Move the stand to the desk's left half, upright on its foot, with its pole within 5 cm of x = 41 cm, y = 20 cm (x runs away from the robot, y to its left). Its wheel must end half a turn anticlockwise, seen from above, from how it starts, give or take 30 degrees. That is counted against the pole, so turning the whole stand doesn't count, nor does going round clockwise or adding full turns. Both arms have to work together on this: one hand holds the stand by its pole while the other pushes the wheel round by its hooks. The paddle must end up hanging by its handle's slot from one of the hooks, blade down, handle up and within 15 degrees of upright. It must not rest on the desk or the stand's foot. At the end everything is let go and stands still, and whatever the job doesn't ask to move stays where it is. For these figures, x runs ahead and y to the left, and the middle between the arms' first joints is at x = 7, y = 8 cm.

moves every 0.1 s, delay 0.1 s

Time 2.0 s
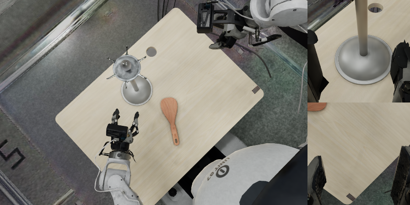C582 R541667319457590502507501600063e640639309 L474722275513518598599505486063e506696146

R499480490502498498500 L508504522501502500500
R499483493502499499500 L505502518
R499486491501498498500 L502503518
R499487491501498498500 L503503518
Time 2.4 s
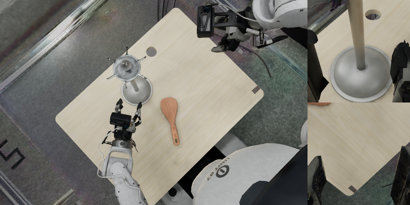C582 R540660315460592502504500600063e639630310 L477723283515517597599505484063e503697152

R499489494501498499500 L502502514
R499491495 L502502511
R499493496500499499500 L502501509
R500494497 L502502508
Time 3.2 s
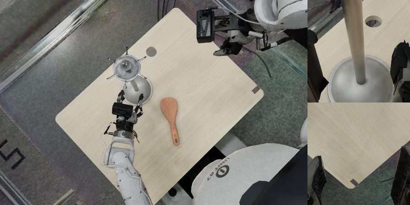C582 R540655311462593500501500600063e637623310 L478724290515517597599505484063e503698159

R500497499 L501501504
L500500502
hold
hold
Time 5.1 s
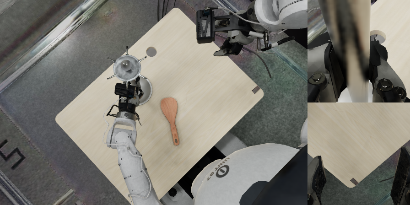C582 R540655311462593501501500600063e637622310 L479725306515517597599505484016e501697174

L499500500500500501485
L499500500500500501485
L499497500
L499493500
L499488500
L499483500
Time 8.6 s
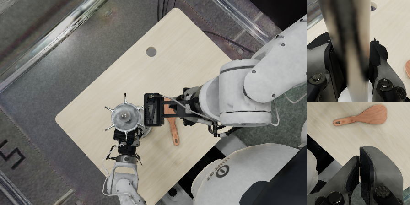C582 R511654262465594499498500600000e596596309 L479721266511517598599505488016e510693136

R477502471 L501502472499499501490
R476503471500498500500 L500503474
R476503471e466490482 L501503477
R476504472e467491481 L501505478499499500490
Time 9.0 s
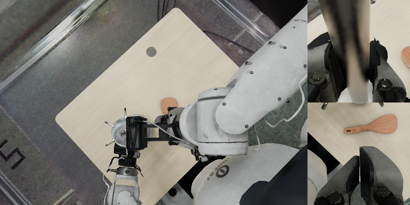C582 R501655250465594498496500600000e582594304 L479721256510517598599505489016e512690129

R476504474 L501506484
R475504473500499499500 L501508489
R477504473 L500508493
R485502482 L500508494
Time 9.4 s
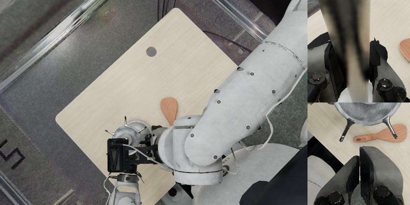C582 R492656240466594499495500600000e570592297 L479723252509517598599505490016e513688125

R488502486 L500507496
R487502487 L500506498
R488502486e489493485 L500507498
R490501489e493491486 L500505499
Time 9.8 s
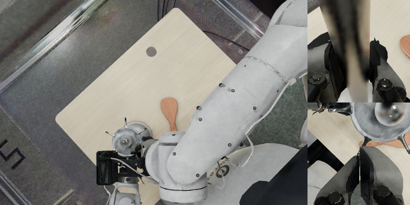C582 R488658234466594497495501600000e564591292 L479724251509517598599505490016e513688125

R491500493 L500504499
R493500494501499500500 L500504499
R495500495 L500504499
R495500496 L500504499
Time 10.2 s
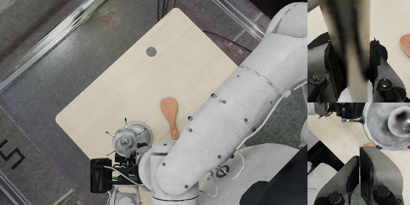C582 R486658232466594498494500600000e562589288 L479725251509518598599505490016e513688125

R495501496 L500503499
R495501495e499492491 L501504499
R495501496e500491490 L501504499
R496499499 L500503499
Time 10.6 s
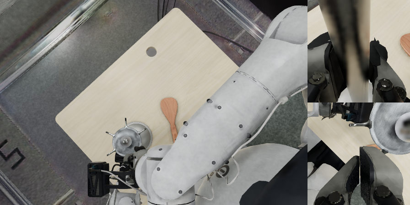C582 R484658230466594498494500600000e561588286 L479725251509517598599505490016e513688125

R498499500 L500503499
L500503499
L500503499
L500503499
L500502499
L500502499
L500502499
L500502499
L500502499
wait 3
R503514498
R507529496
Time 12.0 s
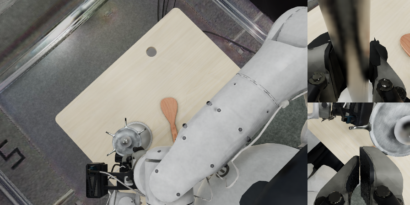C582 R483659230465594499494499600000e560588286 L479725251509517598599505490016e513688125

R511532495
R508530496
R504529497
R508526501500497499500e500503502
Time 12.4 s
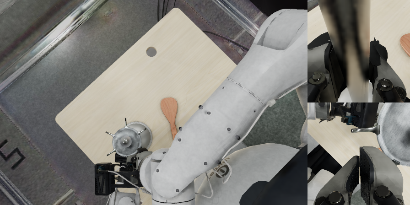C582 R485670229465594498494500600000e559592288 L479725251509517598599505490016e513688125

R512520505500494499500e507497504
R517510516500490500500
R521503522500486500500
R519500530501485500500
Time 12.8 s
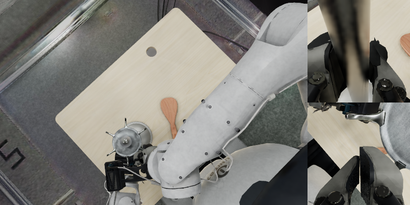C582 R492676233466594492479501598000e563592292 L479725251509517598599505490016e513688125

R515500534501485500500
R507500537500486500500
R500500538500485500500
R490500536501486500500e511515517
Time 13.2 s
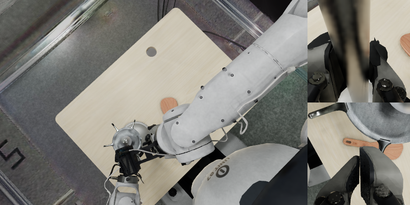C582 R495676246469594485456500590000e573593300 L479725251509517598599505490016e513688125

R484501534500486500500e503519514
R478501526499485500500
R473501525500486500500
R468501516500486500500
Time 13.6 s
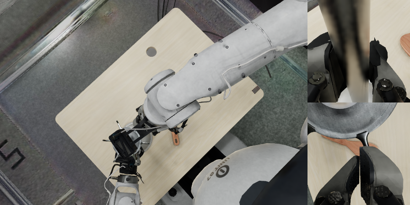C582 R487676257473594478436500577000e572599303 L479725251509517598599505490016e513688125

R466502510500486499500
R469502502500487499500e471519492
R472501498500489500500e474519491
R478501493500490501500
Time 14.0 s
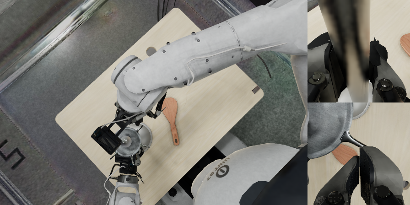C582 R475676259479594474423500563000e562604300 L479725251509517598599505490016e513688125

R482501492500491500500
R486500492500493500500
R487500492500494500500
R489501492500493500500
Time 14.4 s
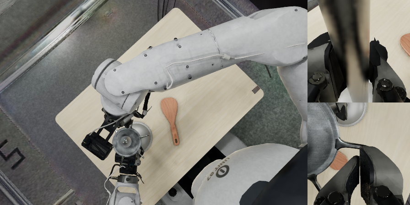C582 R469676256482594471416500554000e555607296 L479725251509517598599505490016e513688125

R490501491500494500500
R494493495500497500500
R498485499e499502499
R499466501e502494499
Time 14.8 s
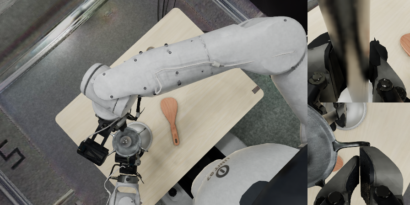C582 R467674254484594471413500549000e552607292 L479725251509517598599505490016e513688125

R499451499
R498465500
R498487501
hold
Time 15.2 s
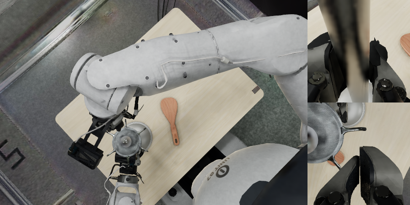C582 R467661254483594470413500549000e553604292 L479725251509517598599505490016e513688125

hold
hold
R512500509499502501540 L500500500500500500521
R524500517498504502540 L500500500500500500521
R530499524498505502540 L501499501500500499517
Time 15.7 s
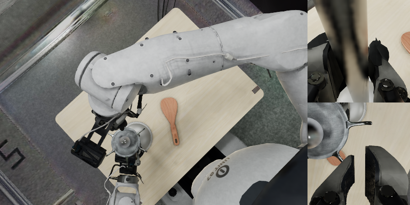C582 R471661257481593469414499552029e557604295 L479727250509520598599506490032e513688125

R522500516499503501534 L501494503
R522500515498503501521 L501494503502500500519
R526500517498504502510 L500495502502500500519
R530500524498505502500 L500497502501500500512
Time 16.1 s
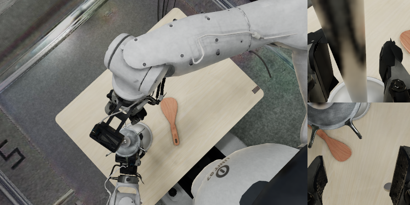C582 R481661264477592468417499556062e569604304 L479726250509518598599505490051e513688125

R521500515498503501500
R521502515498503501500 L499498496500500500513
R527504517498504502500 L499498490500500500513
R531505522498505502500 L498499486500500500508
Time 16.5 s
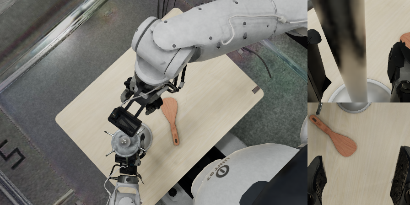C582 R491662270474590466420499560062e582605311 L479725249509518598599505490064e513687124

R521503513498503501500 L499499490
R520510509498502501500e525515510 L499498486
R525517508498501502500e530521512 L499496480
R530522509496502502500 L497496476
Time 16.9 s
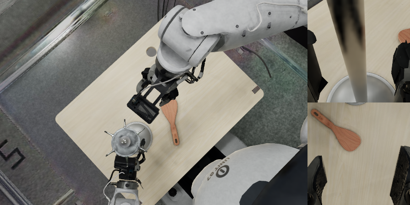C582 R500666276471589465422499563062e593609315 L479724244509517598599505490065e513684120

R520514505497501501500 L498497484
R515520500498499501500 L498497483
R514528495499498501500 L499495478
R518535493498498500500 L498495474
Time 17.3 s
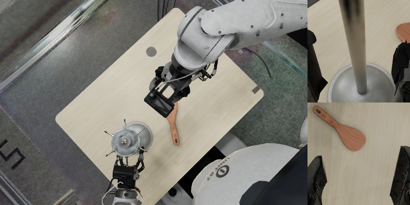C582 R507674276469587462422499563062e602616318 L478722236509517598599505490065e514680115

R512523494 L499497482
R508524492499497500500 L498497482
R506530489499496501500e501522503 L498495478
R509536486498495500500e500527503 L497496474e497479482
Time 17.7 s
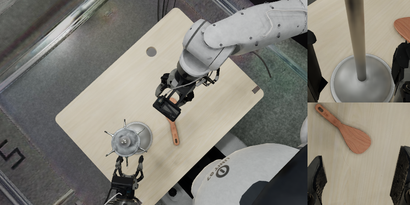C582 R510685274470587461420499559062e605622319 L477720228509517598599505490065e514675110

R506524489498497500500 L499498482e496484487
R505524489499496500500 L500500491
R505529488499495500500 L500499498
R508536484499494499500
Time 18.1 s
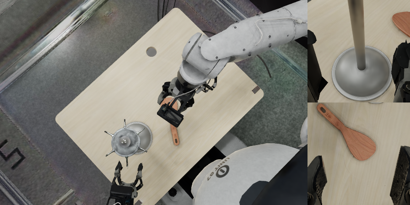C582 R512696270471586457416499555062e604629320 L477719224509518598599505490065e514671107

R506525489499496500500
R507525489499495500500
R506530488499493500500
R508536485499492499500e492525498
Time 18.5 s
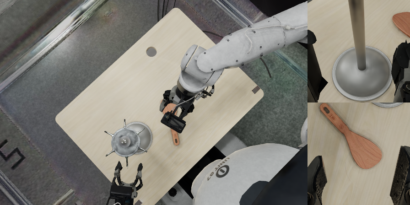C582 R514707265475585455412499547062e602635320 L477719224509518598599505490065e514671107

R505525490499494499500e495520498
R504524489499493500500
R504529489500491500500
R507535486500489499500
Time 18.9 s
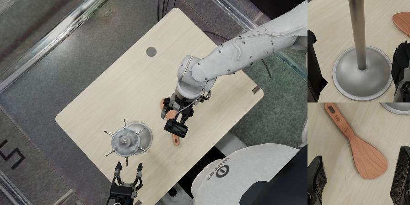C582 R516718261480586452407499537062e599642319 L477719224509518598599505490065e514671107

R505524491500493499500
R505524491499492499500
R504530490500488500500
R506534488500487500500
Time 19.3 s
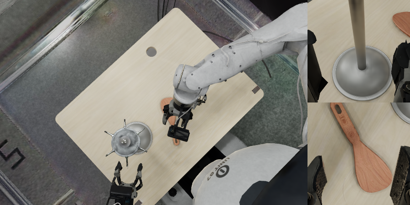C582 R518730258487586450403499523062e594648317 L477719224509518598599505490065e514671107

R506533487500486500500
R506535488500486499500e476509493 Le496497498
R505530489500488499500e475503494 Le496497498
R506531492502487499500 L502501500
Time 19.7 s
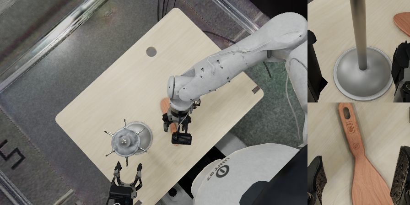C582 R520742253497586448400499504062e587655314 L476719224509518598599505490065e513670106

R505531492501487500500
R506529489500488499500
R504517493500493499500e480496494
R502514494500494500500e478490496
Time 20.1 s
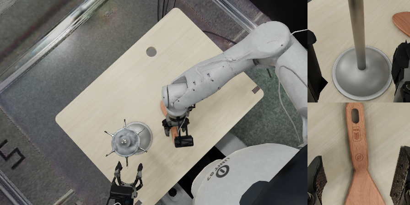C582 R522753249506586449401499488062e579657311 L477719224509518598599505490065e513670106

R502514499502493500500
R503515498502494500500
R502512496500495500500
R502510497500496500500e482490494
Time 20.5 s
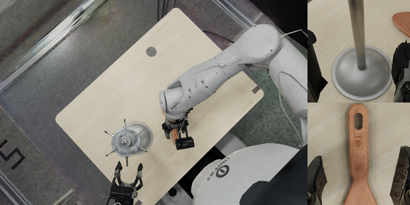C582 R523758248510587451402499480062e573655309 L477719224509518598599505490065e513670106

R501508498e480486495
R502506501501497499500
R501506501501497499500
R501506499501497500500
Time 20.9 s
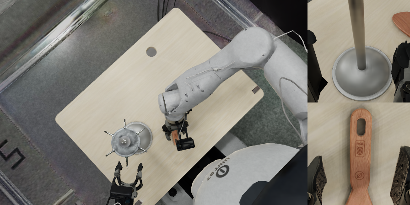C582 R523760247512587452403500476062e567653307 L477719224509518598599505490065e513670106

R502506498500497500500e486491494
R501505498e484488494
R500502503
R500500502
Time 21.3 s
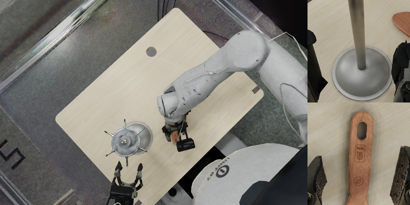C582 R524762247513587452404500474062e563651305 L477719224509518598599505490065e513670106

hold
hold
hold
R500511499500501500484
R500522499500502500484
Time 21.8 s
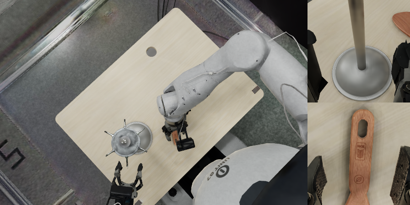C582 R523763247513587452403500474057e563652304 L477719224509518598599505490065e513670106

R502522499500501500489
R501515499
R500507499500500500460e494500495
R500502499500500500460e495497497
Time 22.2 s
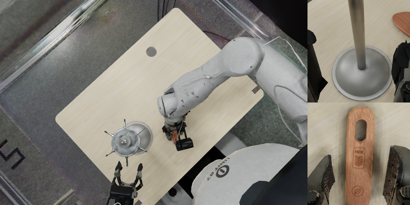C582 R523769246512587451403500476034e562655302 L477719224509518598599505490065e513670106

R501500501500500500466
R500500501500500500478
R501500500500500500478
R500500500500500500478
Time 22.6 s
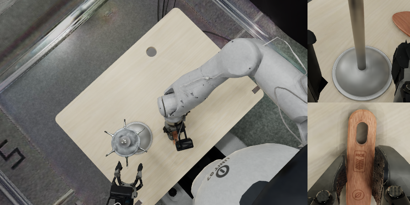C582 R524769246512587452403500475023e561654302 L477719224509518598599505490065e513670106

R500494500
R500488500
R499476500
R499468500
R498478501
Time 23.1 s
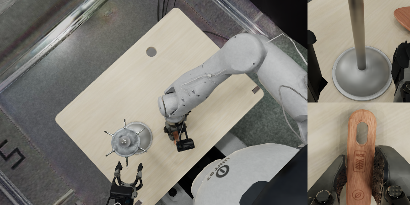C582 R524761246512587452403500475023e562650304 L477719224509518598599505490065e513670106

R499492501e497490501
Re496495498
hold
hold
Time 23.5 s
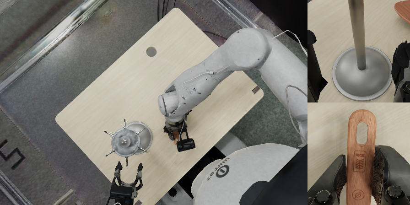C582 R524760247512587452403500475023e563646306 L477719224509518598599505490065e513670106

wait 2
R497488501493504503490
R495477502486508505490
R494472507485510506490
R494472506485510507490
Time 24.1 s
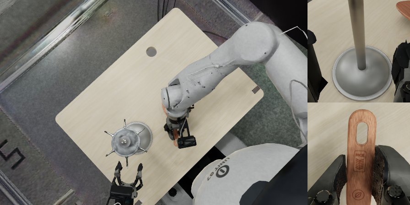C582 R522752247502578438402491485023e569645310 L477719224509518598599505490065e513670106

R494471506484510507490
R495472507484510507490
R494472506485510507490
R495472505485510506490
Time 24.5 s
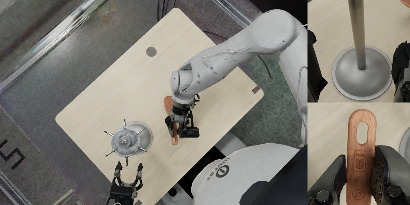C582 R520740248485562423402479502023e581644315 L477719224509518598599505490065e513670106

R495472505484510506490
R495472505484510507490e530510505
R495472505484510507490e529512503
R495472505483510507490
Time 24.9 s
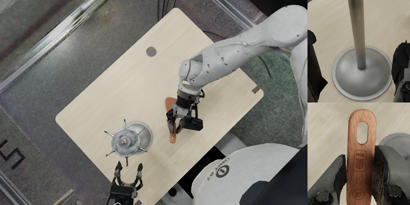C582 R517728250469540414406472521023e591647317 L477719224509518598599505490065e513670106

R495472505483510506490
R495473506484510506490
R495473505484510506490
R496473504484510506490
